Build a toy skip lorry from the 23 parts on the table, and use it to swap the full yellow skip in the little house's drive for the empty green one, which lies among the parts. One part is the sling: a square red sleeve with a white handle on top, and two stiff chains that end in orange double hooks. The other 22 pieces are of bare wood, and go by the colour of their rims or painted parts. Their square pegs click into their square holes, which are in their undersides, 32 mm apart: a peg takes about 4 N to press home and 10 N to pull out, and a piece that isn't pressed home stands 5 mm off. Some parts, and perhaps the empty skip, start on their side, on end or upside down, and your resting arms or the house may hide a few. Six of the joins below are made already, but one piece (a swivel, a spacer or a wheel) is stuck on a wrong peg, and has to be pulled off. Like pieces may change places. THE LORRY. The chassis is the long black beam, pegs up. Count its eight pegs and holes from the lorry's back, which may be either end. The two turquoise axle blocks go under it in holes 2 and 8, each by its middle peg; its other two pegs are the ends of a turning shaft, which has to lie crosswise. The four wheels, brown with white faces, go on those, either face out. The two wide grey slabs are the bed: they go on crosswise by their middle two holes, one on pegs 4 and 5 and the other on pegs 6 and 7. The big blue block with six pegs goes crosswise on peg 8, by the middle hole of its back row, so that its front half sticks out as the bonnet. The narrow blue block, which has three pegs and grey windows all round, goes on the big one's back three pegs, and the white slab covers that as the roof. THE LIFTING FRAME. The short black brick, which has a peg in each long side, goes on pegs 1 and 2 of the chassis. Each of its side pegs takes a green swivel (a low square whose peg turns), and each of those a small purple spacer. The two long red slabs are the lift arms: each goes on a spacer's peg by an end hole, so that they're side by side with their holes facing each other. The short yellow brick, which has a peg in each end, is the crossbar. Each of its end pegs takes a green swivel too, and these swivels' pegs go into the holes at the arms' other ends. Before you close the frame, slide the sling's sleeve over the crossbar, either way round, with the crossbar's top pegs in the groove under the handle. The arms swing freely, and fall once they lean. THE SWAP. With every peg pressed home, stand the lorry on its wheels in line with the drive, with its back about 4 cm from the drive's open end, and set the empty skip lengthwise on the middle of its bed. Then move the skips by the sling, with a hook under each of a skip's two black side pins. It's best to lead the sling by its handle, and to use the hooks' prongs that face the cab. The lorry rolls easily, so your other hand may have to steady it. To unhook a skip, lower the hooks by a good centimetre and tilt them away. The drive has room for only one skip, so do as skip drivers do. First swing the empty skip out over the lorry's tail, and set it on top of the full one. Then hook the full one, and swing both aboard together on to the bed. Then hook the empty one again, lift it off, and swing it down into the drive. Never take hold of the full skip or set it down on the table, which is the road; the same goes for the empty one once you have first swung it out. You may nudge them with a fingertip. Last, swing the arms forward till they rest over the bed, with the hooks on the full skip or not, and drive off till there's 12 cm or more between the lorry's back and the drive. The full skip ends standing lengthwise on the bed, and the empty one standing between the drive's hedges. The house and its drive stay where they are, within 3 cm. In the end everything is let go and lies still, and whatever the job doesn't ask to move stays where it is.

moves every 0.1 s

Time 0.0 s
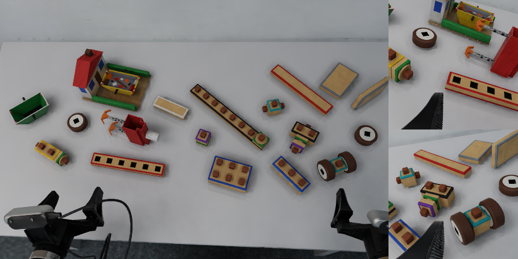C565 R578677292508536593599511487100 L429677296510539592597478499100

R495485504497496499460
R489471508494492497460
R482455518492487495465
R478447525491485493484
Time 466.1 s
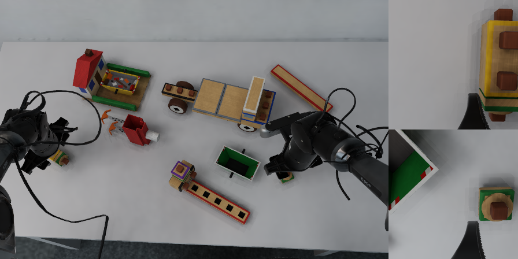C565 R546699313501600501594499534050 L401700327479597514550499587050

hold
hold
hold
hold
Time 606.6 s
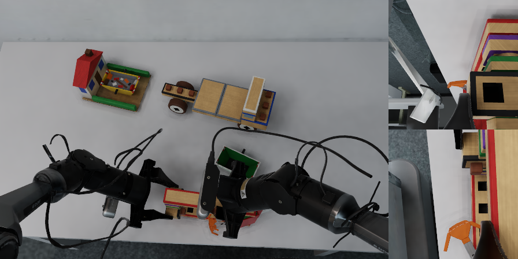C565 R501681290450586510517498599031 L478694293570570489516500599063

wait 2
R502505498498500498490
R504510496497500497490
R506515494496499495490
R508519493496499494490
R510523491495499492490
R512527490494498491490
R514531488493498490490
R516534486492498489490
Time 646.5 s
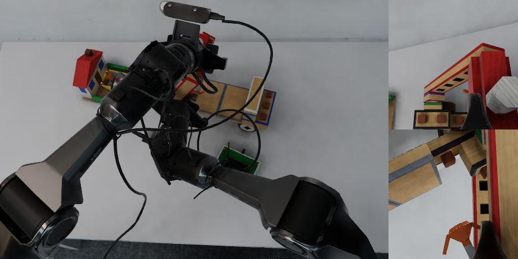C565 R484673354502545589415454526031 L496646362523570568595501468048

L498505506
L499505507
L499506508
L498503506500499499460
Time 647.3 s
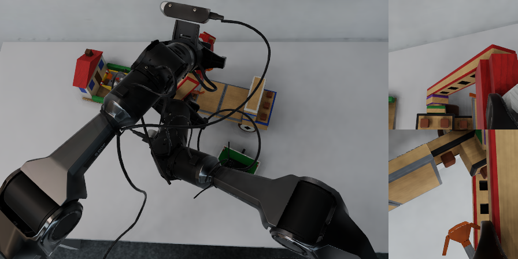C565 R484673354503545589415454526031 L495649365522570568595501469021

L500498501500499499481
L500498501
L500498500
L500498500
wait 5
R500501500 L500500500
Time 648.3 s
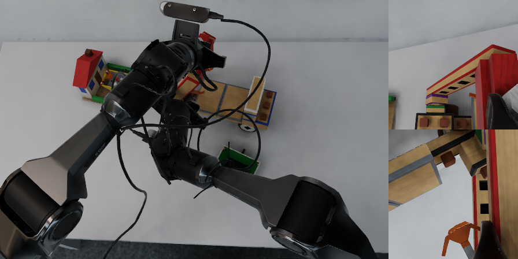C565 R484673354503545589415454526031 L495649365521570568595500469021

R500502500 L501502499499500500490
R500501500499500500528 L501502499
R500501500499500500528 L501502499
R500502500499500500522 L501502499
R502509498
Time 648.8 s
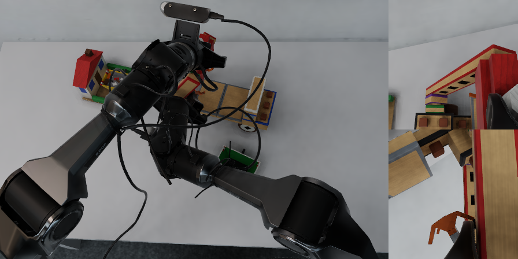C565 R483670355501543590416452524057 L495649365521571568595500469021

R503513498497501498500
R502513498497501498500
R502512498497501499500
R502507491
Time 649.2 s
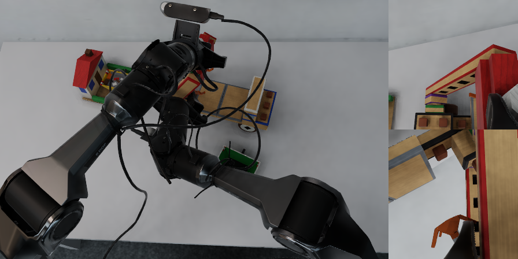C565 R484672354502545590416453525057 L495649365522571567595500469021

R501500484
R500492476
R500485469499500502500
R501491470494500508500
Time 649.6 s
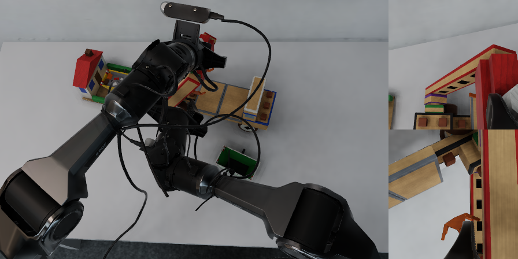C565 R483671347501547588415454526057 L495649365522571567595500469021

R501501473488500513500
R506509478485502517500
R508513480483503519500
R512514482484505520466
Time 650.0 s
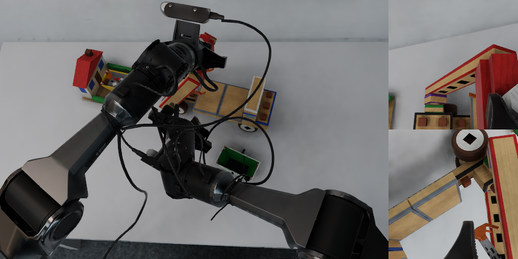C565 R486674339495560580424446536050 L495649365522571567595500469021

R517513485484507520466
R519512485485509520480
R519510485485510519500
R518509485486511519500
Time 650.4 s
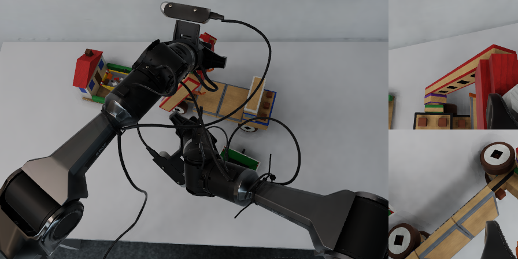C565 R493679333491571569439441553024 L495649365522571567595500469021

R518508484486512519500
R518508484486513520500
R518507484487513520500
R517506484488514520500
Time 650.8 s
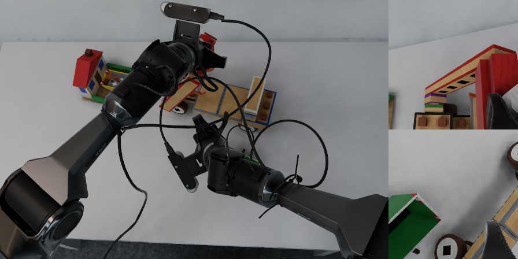C565 R500683327486579560459440569024 L495649365522571567595500469021

R517505484488514519500
R516504484488515519500
R515504484489515519500
R514503485489516519500
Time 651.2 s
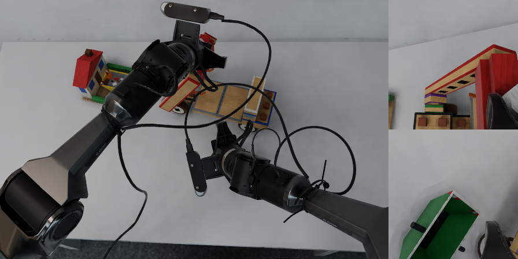C565 R507686321481583552483444581024 L495649365522571567595500469021

R514502485489516520500
R513501486490516520500
R512501486491517519500
R512501487491517519500
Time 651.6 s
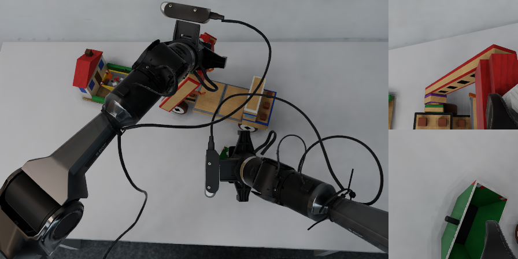C565 R512687315474584547508453588024 L495649365522571567595500469021

R512501487491517519500
R512503487491518518500
R511505488491518517500
R507503493494513513500
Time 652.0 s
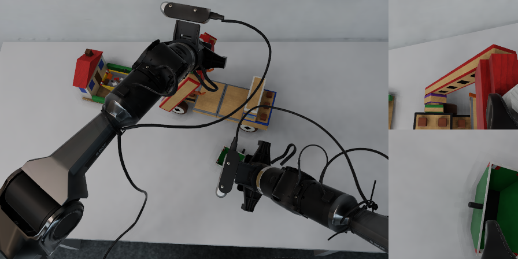C565 R517690310469584544531465589024 L495649365522571567595500469021

R505504496496509509500
R503505497496508507500
R503506497497507506500
R503505498497506506500
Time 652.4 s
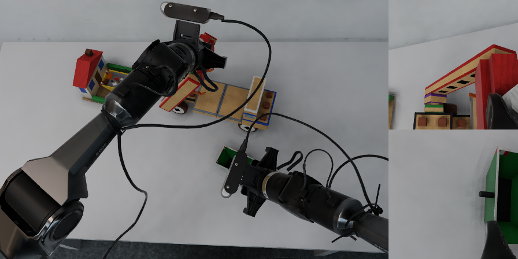C565 R520693307468585542539471587024 L495649364522571567595500469021

R502503499498506506500
R501502499498505505500
R501502499499504505500
R502503500499505505500
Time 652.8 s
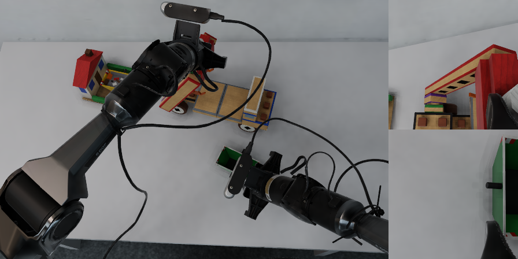C565 R521695306468586541544475586024 L495649364522571567595500469021

R501501501499504504500
R499498502500503504500
R498497502501502503500
R498497503501501503500
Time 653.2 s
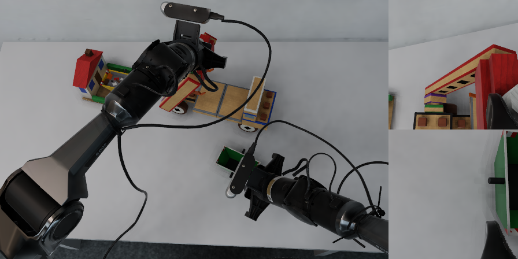C565 R522696306468586540547477586024 L495649364522571567595500469021

R497496503501501503500
R497496503
R498496502
R499497502
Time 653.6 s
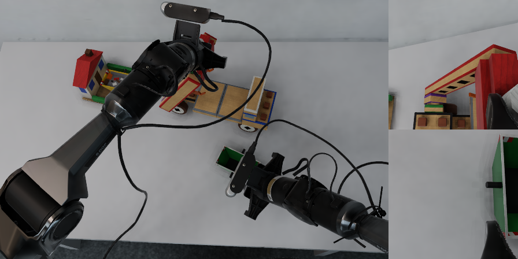C565 R521695306466585541547477585024 L495649364522571567595500469021

hold
hold
hold
hold
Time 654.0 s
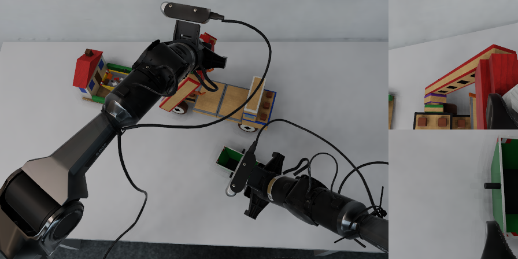C565 R521695306466585541548478585024 L495649364522571567595500469021

R497508504501500499500
R495514508
R494517510501499499500
R496514507
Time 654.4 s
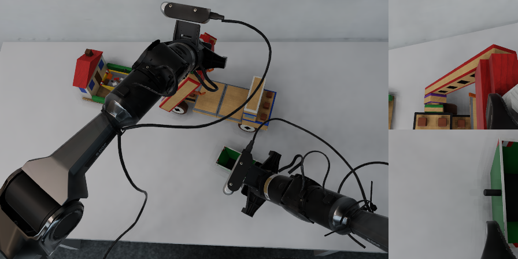C565 R520698309466584542547476585024 L495649364522571567595500469021

R496512505
R496512504
R496512504
R497509503
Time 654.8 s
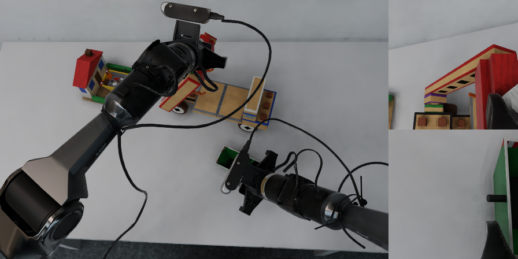C565 R519701310466584543547476585024 L495649364522571567595500469021

R497508503
R497508504
R496509504
R496508504
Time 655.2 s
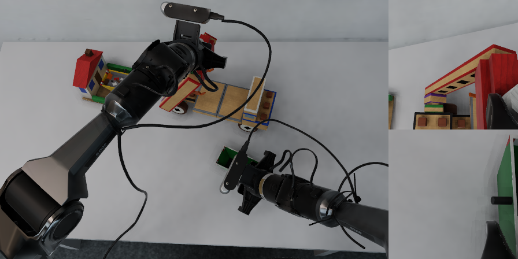C565 R518704310466584542546476585024 L495649364522571567595500469021

R496505504
R497503503
R498502503
R498502502
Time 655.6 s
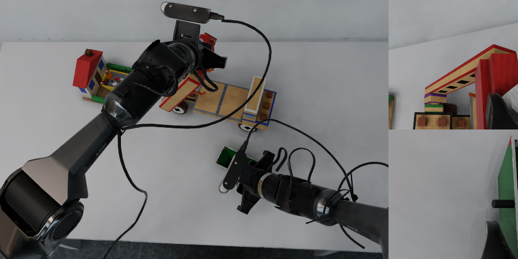C565 R518704311466584542546476585024 L495649364522571567595500469021

R498502502
R498502502
R499501501
hold
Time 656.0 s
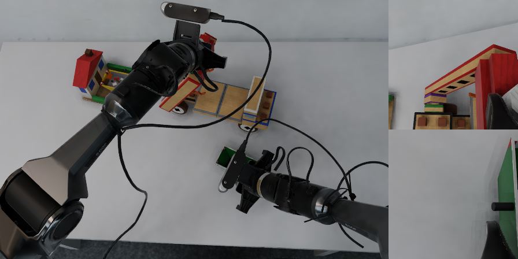C565 R517705311466584542547476585024 L495649364522571567595500469021

R500501500
R500502501
R500501501500500500477
R500500501500500500477
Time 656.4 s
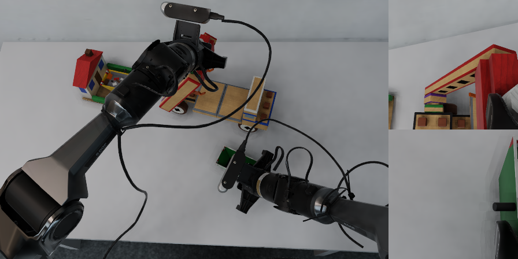C565 R517705311466584542546476585006 L495649364522571567595500469021

R500500500500500500492
hold
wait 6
L492497502500500498490
L485494504499500497490
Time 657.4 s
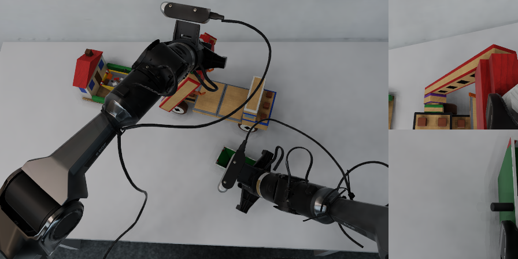C565 R517705311466584542546476585002 L495649365522571567595499469021

L482492505499500496490
L485492503500500497490
L488492501500500496490
L490492501501500496490
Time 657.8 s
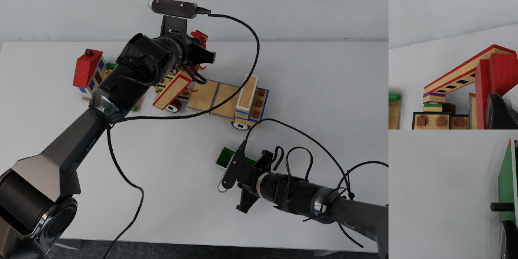C565 R517705311466584542546476585002 L490649367524572566595497469021

L491491500501500496490
L490490500501500496490
L490490501501500496490
L490490501501500496490
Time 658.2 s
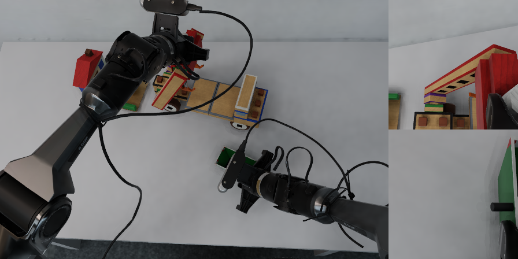C565 R517705311466584542546476585002 L488648367526571565595493470021

L490491501501500497490
L493492500
L495493499
L497493499
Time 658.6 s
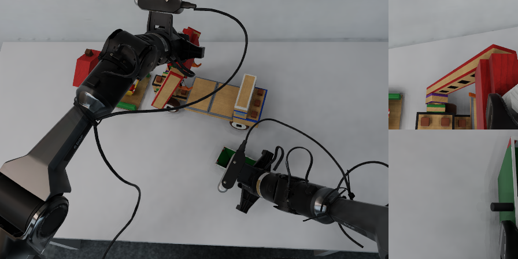C565 R517705311466584542546476585002 L486648368527571565595492470021

L498493499
L498493499
L499493499
L499494499
L500494499
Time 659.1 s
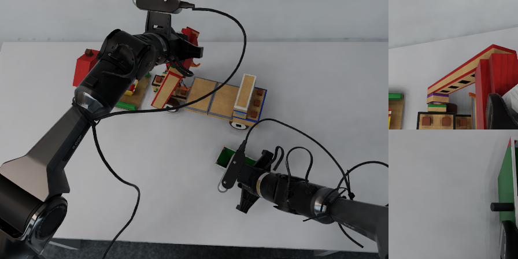C565 R517705311466584542546476585002 L485647368527571565595492470021

L500495499
L501495499
L501496500
L501496500
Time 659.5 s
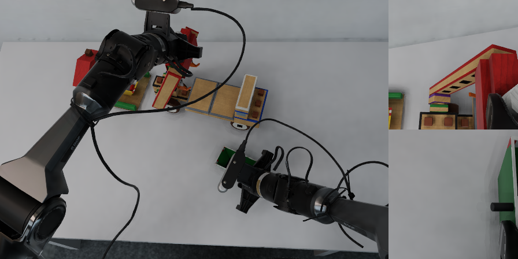C565 R517705311466584542546476585002 L485647367527571565595492470021

L501497501
L501497501
L501498501
L501498501
L500498501
L500498501
L500498501
L501498501
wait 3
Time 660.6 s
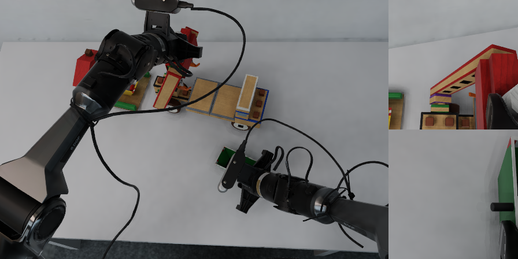C565 R517705311466584542546476585002 L485647367527571565595492470021

hold
hold
hold
hold
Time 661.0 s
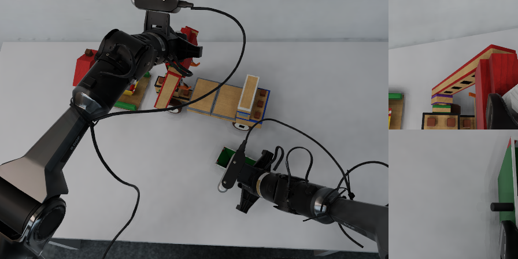C565 R517705311466584542546476585002 L485647367527571565595492470021

hold
hold
R500492501
R501485502500501500499
R498468505502501502499
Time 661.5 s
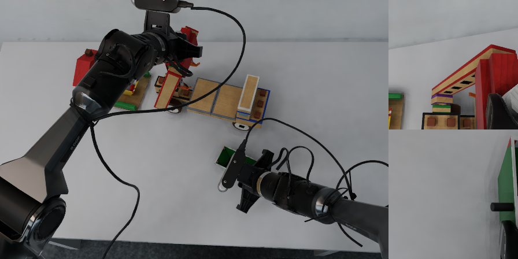C565 R517703312467584542547476585002 L485647367527571565595492470021

R494455508504500506499
R493443512508501508499
R493436515511501509499
R496434521511502508499
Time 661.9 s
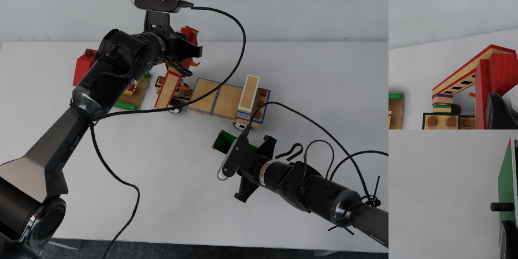C565 R515686316460577550550473582002 L485646367527571565595492470021

R498435526511503506499
R500444537508503501499
R502452545505503498499
R503467547502501495499
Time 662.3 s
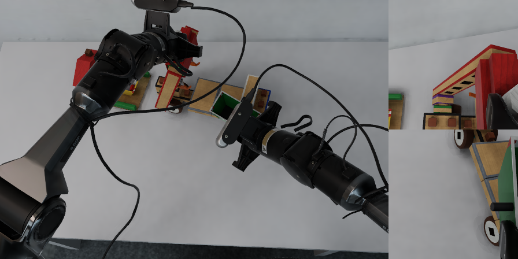C565 R515667330460571558554466577002 L485646367527571565595491470021

R503480543499500493499
R503487540497499493499
R504493540496498493499
R504498540495497494499
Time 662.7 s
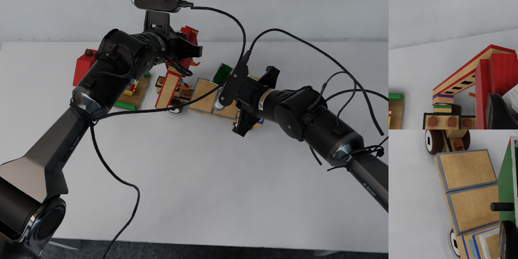C565 R516664345465575556551465579002 L485646367527571565595491470021

R504502540494496494499
R494513530492492494499
R485523521490488495499
R484522511491488496499
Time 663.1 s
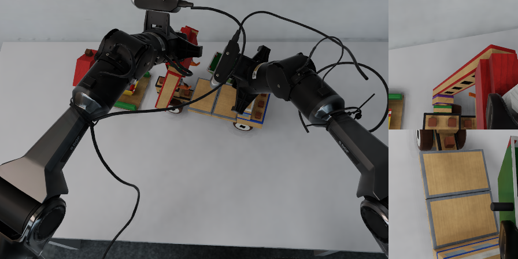C565 R514669355466582546541469586002 L485646367527571565595491470021

R482521501492489498499
R483517494493491499499
R483515492494492500499
R484513492495493500499
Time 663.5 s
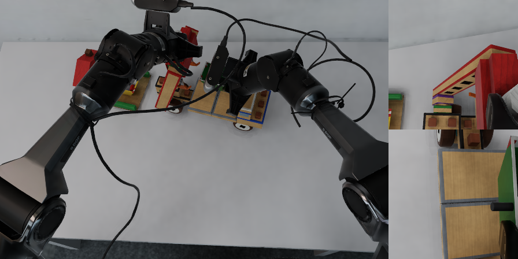C565 R510677355463586536533476591002 L485646367527571565595491470021

R485510492496493500499
R488505493497495500499
R491503495498496500499
R493503496
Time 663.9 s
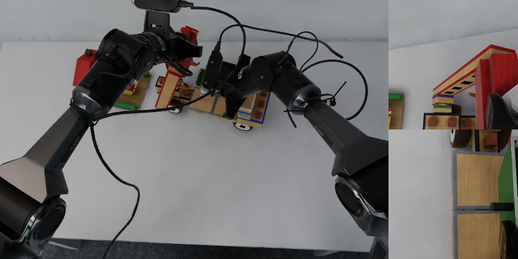C565 R508680355462587532530479593002 L485646367527571565595491470021

R494505496
R495506496
R495507496
R495507497
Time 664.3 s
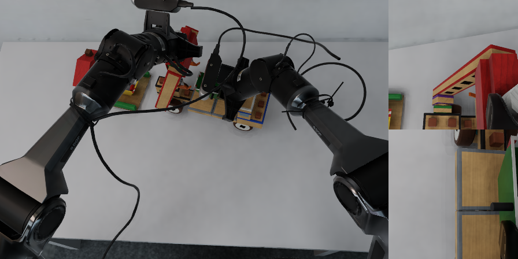C565 R507682354462587531529480594002 L485646367527571565595491470021

R495504498
R496501498
R496499498
R496499498
R496499498
R496499498
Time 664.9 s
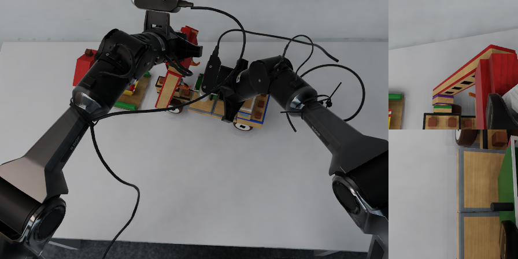C565 R507683354462587531528480594002 L485646368527571565595491470021

R497499498
R498499498
hold
hold
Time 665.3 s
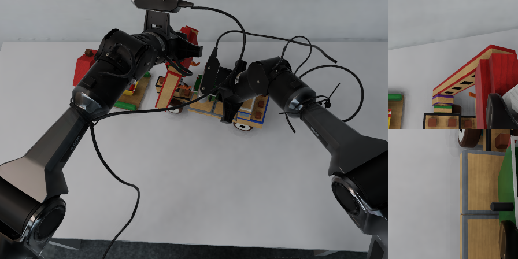C565 R506683353462587530528480594002 L485646368527571565595491470021

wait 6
R501500500
R502502501
R503503501500500502499
R504504501
R503505501
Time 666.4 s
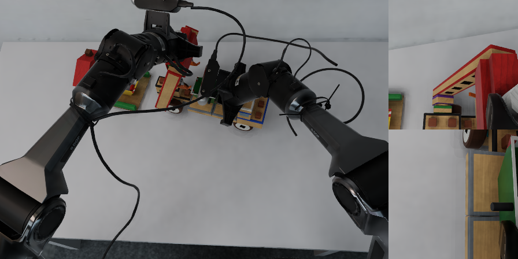C565 R506685353460587530527480594002 L485646368527571565595491470021

R504506503
R504505504
R504503503
R504502503
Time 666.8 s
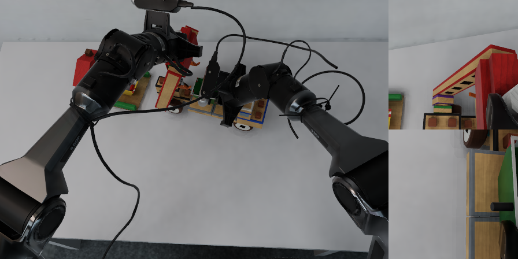C565 R506686353459586530527480594002 L485646368527571565595491470021

R505502503
R504502503
R504502503
R503501502
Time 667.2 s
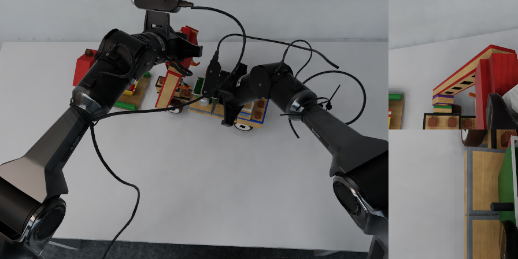C565 R506686353459586530528480594002 L485646368527571565595491470021

R502501501
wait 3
R500500500 L500502499
R500499500 L500505499498500501490
L500505499
L499504499
R500499500500500500517 L499504499
R500499500500500500517 L499504499
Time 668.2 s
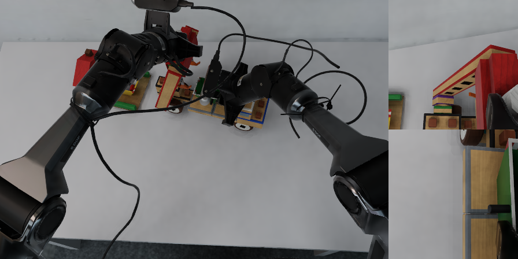C565 R507686353460586530528480594012 L485646368527571565595491470021

R500499500500500500510 L499504499
L499504498
L499504498
L500504499
R503492498 L500504499
R506485495 L499503499
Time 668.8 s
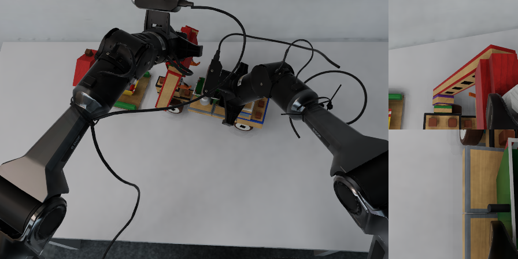C565 R507685353460586530528480594017 L485646368527571565595492470021

R511475492 L499503499
R513468490500501501500 L500503499
R513462491499505504500 L500503499
R511459493498509507500 L499503499
